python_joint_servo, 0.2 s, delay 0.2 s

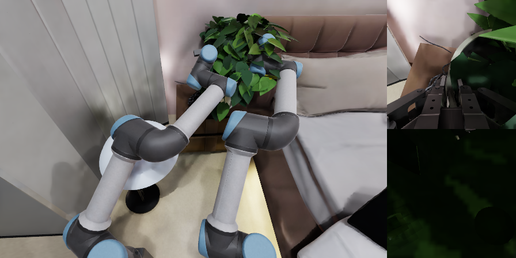R joints -200 -43 37 -114 -68 -21, 924 -353 607, 58 18 -79, 16 -98 -11, 13. L joints -217 -40 34 -120 -64 -40, 883 -119 608, 69 3 -72, 15 -98 10, 13. Camera -105 -23 1187, 68 -3 -73, -4 -100 0
right.servo_j([-3.497, -0.759, 0.640, -1.998, -1.193, -0.375])
right.gripper.move(0.013)
left.servo_j([-3.795, -0.701, 0.595, -2.095, -1.118, -0.692])
left.gripper.move(0.013)

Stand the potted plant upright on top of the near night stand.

right.servo_j([-3.496, -0.757, 0.668, -2.019, -1.195, -0.374])
right.gripper.move(0.000)
left.servo_j([-3.791, -0.693, 0.613, -2.118, -1.118, -0.693])
left.gripper.move(0.000)
